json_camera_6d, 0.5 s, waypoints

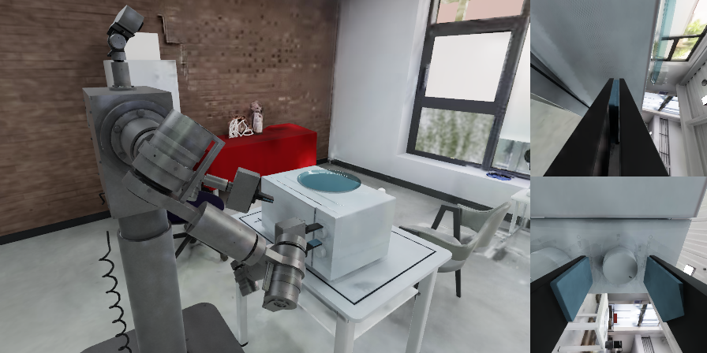R 168 190 995, 85 -19 49, -1 -94 -34, 52. L 18 84 1142, 94 30 18, 34 -89 -31, 0. Base. Camera 705, 0 -94 -34
{"right": {"position": [0.168, 0.190, 0.995], "rotation": [-0.525, -0.288, 0.801, -0.012, -0.939, -0.345], "gripper": 0.052}, "left": {"position": [0.018, 0.084, 1.142], "rotation": [-0.063, -0.353, 0.934, 0.342, -0.886, -0.312], "gripper": 0.000}, "base": [0.000, 0.000, 0.000]}

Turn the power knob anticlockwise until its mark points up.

{"right": {"position": [0.172, 0.188, 0.997], "rotation": [-0.523, -0.292, 0.801, 0.001, -0.940, -0.341], "gripper": 0.051}, "left": {"position": [0.011, 0.087, 1.142], "rotation": [-0.048, -0.357, 0.933, 0.343, -0.883, -0.321], "gripper": 0.000}, "base": [0.000, 0.000, 0.000]}
